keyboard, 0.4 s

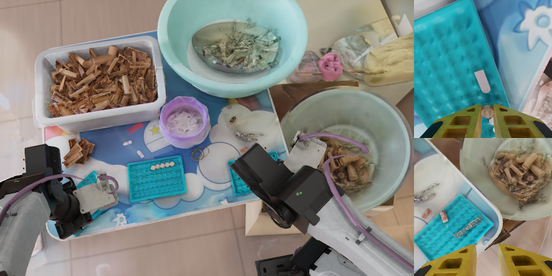R 169 723 219, 27 82 50, 87 0 -48, 17. L -277 826 158, 6 100 5, 47 2 -88, 9. Camera 857, 0 92 38, 100 0 0

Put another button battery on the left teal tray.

L> s1 z15
